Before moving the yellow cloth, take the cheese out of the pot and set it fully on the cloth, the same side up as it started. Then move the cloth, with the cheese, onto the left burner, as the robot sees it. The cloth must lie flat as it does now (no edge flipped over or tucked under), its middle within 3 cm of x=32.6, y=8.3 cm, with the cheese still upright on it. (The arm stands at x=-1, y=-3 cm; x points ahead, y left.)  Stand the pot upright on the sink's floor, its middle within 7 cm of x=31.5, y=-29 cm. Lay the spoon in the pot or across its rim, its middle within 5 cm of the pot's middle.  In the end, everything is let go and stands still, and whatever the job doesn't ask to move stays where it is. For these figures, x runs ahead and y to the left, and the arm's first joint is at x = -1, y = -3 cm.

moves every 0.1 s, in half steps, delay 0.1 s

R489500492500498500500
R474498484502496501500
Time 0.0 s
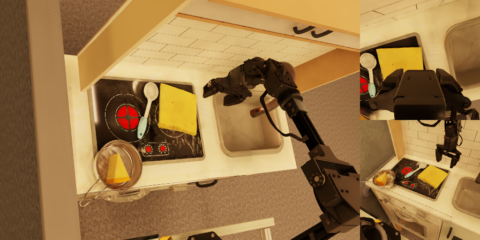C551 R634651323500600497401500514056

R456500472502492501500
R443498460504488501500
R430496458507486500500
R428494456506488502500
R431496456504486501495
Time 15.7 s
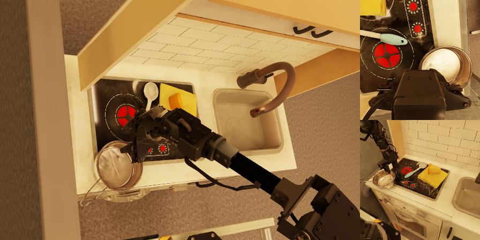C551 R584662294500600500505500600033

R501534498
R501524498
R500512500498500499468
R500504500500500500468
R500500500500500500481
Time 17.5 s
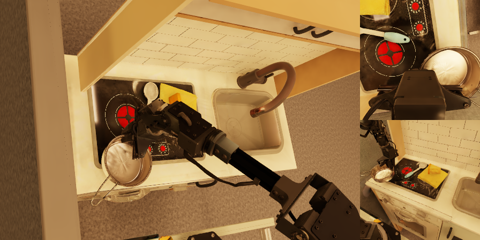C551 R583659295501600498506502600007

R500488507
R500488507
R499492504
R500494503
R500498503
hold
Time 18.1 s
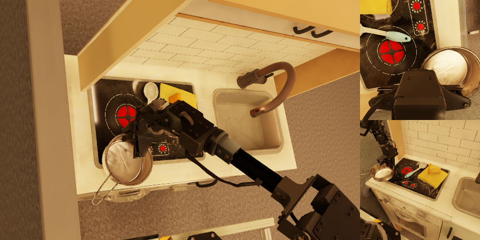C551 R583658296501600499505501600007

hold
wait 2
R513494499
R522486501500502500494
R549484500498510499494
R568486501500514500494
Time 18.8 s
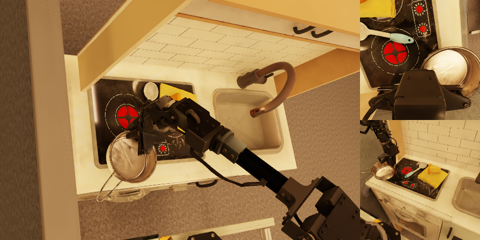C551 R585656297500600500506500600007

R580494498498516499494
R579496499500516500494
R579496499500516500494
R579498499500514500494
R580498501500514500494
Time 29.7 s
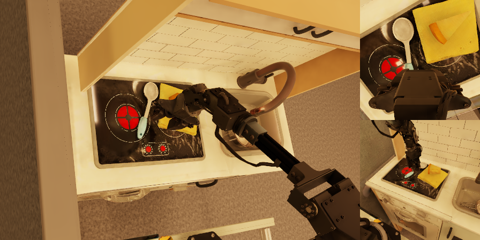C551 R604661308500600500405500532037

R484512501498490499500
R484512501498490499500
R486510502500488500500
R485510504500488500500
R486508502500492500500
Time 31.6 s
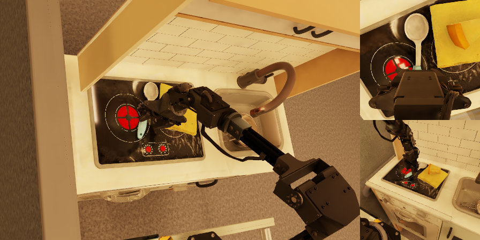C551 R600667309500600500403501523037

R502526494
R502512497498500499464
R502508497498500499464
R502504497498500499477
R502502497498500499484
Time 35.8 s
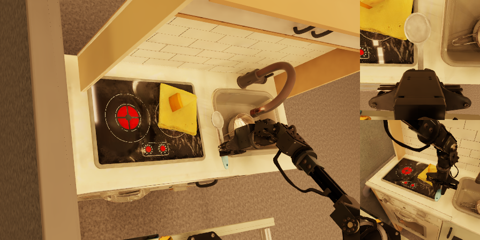C551 R645658295500600498401500483018

R578518518500490500490
R578518518500478500490
R577518520499474502490
R574520520498474503490
R573518522496476502490
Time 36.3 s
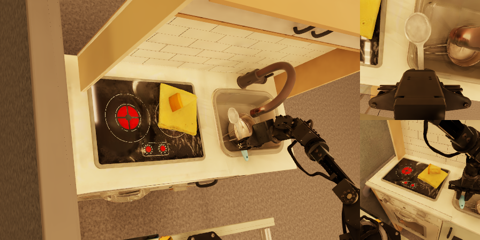C551 R663661302501600500407501464018

R573518522496476502490
R571518524499474502490
R571518524499474502490
R568520521496472502490
R565522522496468502490
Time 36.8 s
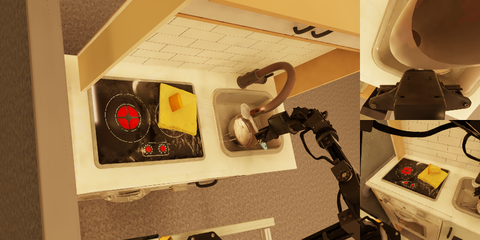C551 R679662309502600500420501440018

R558532519498472503490
R553536515499480502490
R531532505498490503490
R513538495
R505544493
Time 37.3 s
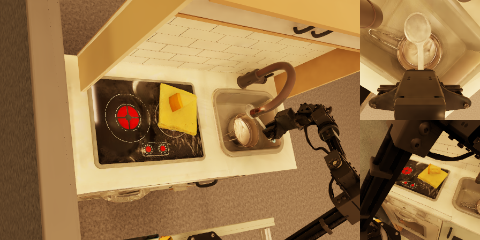C551 R690667314501600500434501425018

R503546495
R502534497
R502528497
R505528496
R503530495
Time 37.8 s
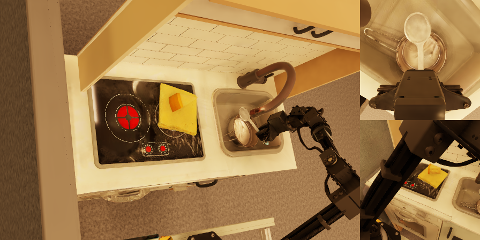C551 R690673314500600498434499425018

R503528495
R503526495
R505526493
R503526495
R502520494
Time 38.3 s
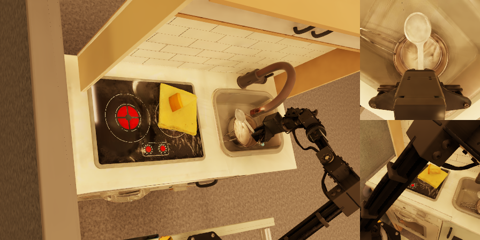C551 R690677314500600498434499425018

R503514495
R503510495
R503510495
R503510495
R503510495
R503508495
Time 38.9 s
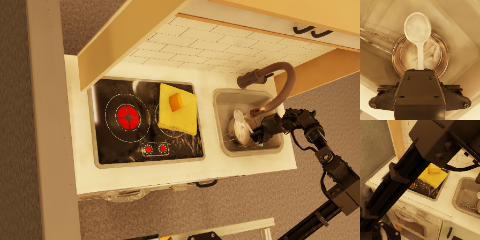C551 R690678314500600498434499425018

R501504498
hold
hold
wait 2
R500500500500500500516
R500500500500500500516
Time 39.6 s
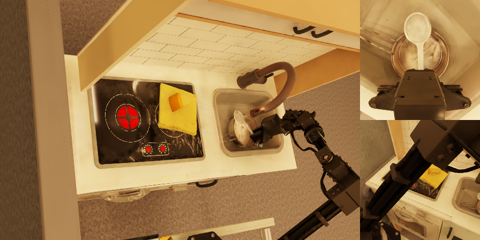C551 R690678314500600499433499425018

R500500500500500500513
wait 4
R500486500
R500474500
R500450500
R500432500498502499500
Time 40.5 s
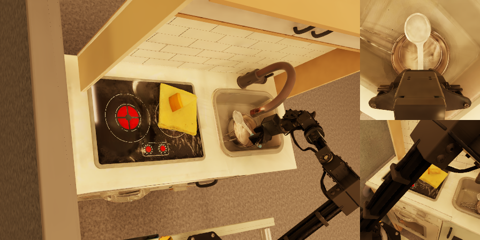C551 R690678313499600498433498425032

R484430491501514498500
R468442482501524498500
R451456475500530500505
R442466471500532500505
R434472473500532497505
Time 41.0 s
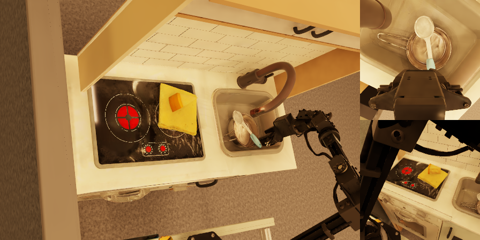C551 R685666308498600497420497439035

R430472478502530497500
R427476482501526498500
R428478484501524498500
R424484490501522498500
R421488493501520498500
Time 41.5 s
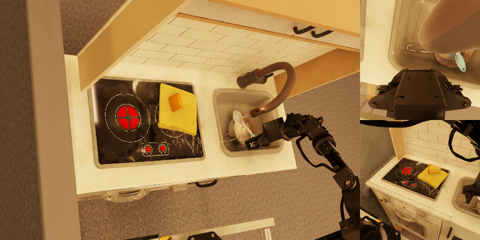C551 R669662303498600497407497465038

R420490502501516498506
R421490508501514498506
R421488511501512498506
R421488511501512498500
R420486512501512498500
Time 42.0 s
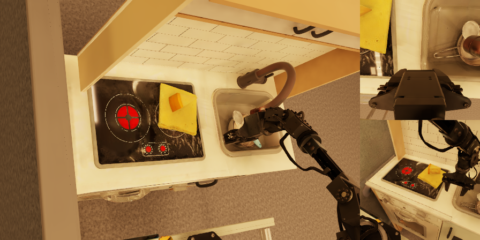C551 R652660304498600497401498483045

R420486512500510497500
R422486513500508497500
R424484515501506498500
R450488509
R457490509500502497507
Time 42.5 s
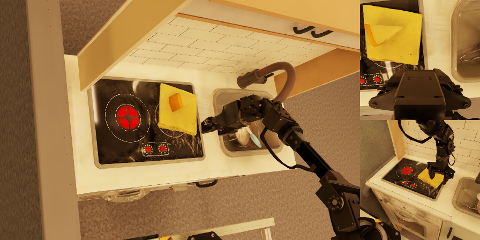C551 R635659307499600498400499495046

R457490509500510497507
R454490509500506497500
R466494503498502499500
R475500504498502499500
R479504502498504499500
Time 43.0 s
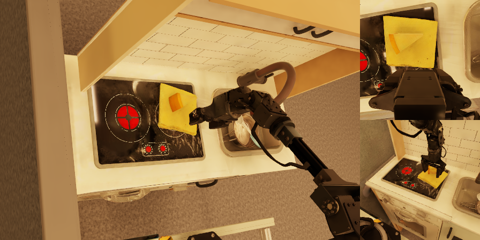C551 R627657309499600500400499502052

R479504502
R480506501498502499500
R480506503
R480506503500502497500
R480504503
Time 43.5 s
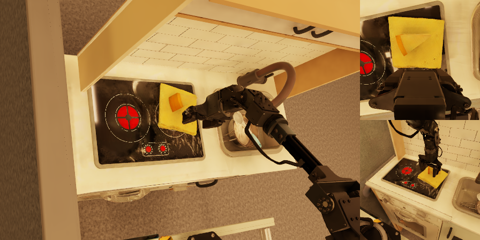C551 R623658310499600499400499505052

R486502502
R494500501
hold
hold
hold
hold
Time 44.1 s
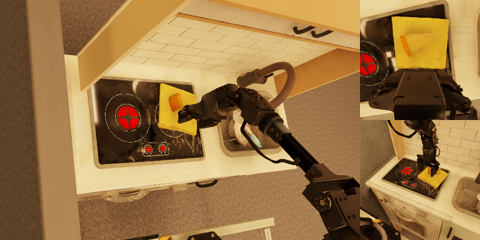C551 R621659310499600498400499506052

hold
hold
hold
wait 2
R500514500
R500526500
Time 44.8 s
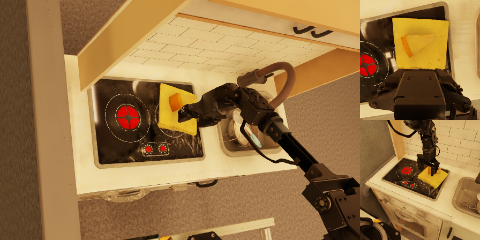C551 R621659310500600498400500505052

R500542497
R500550497
R501548496
R501544491
R500526493
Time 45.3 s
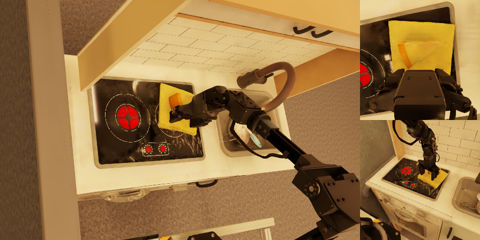C551 R621667312500600500400500505052

R500514493
R489506492
R476504488
R458504483
R443504480
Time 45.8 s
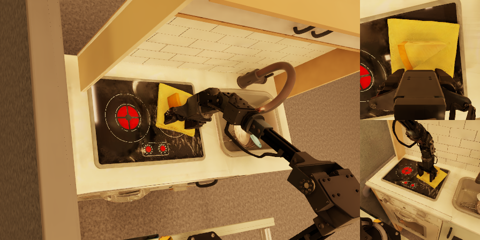C551 R618669311500600500400500507052

R435504478
R433504477
R436504477
R437504478
R462504485
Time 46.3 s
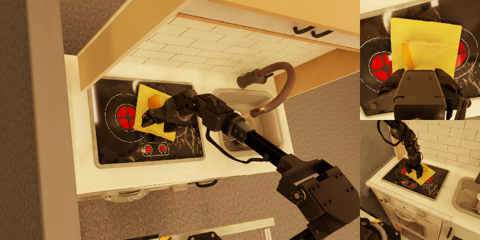C551 R603669307500600500400500507052

R464504485
R465504487
R462504485
R474504489
R480504491
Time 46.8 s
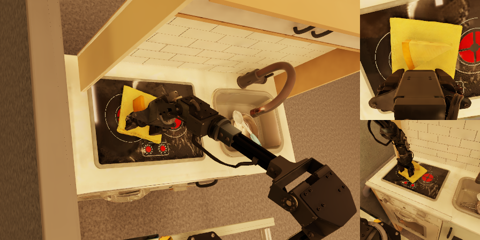C551 R595670305500600500400500506052

R481504492
R481504492
R483504490
R485504490
R485504490
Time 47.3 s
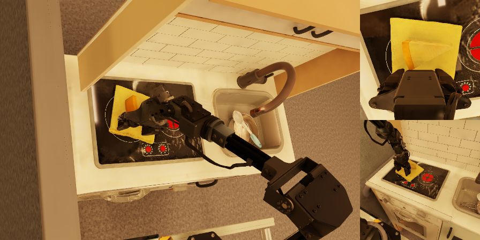C551 R591670304499600501400499506052

R485504490
R490504490
R496504492
R499504494
R501502496
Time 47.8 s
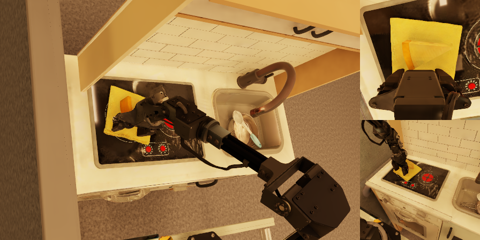C551 R588670304499600501400499506052

R501504496
R501502496
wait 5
R499492502
R498482506
R494470508
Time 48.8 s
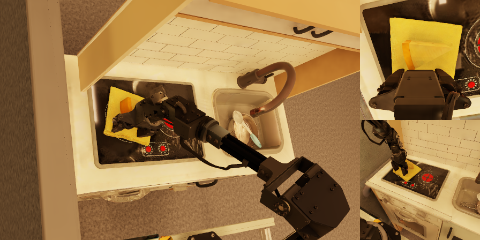C551 R588669303501600499400501505052

R494456513
R495440511
R494426508505502503500
R486426495507502505500
R479434481507502505500
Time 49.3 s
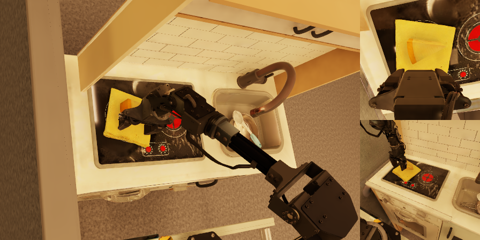C551 R588660302502600495400503506052

R474452472507500505500
R473466469505498503500
R479476471
R488484479
R490488483
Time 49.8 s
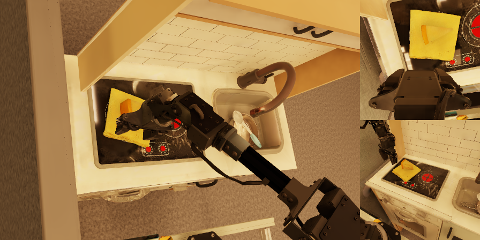C551 R582652297501600498400501506052

R493488485
R493486485
R492486487
R494488488
R494490488
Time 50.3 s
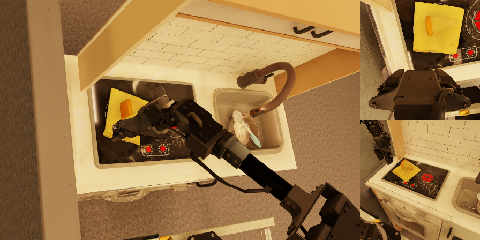C551 R579651293500600498400501506052

R494488488
R497490493
R500492497
R503492500
R502492501
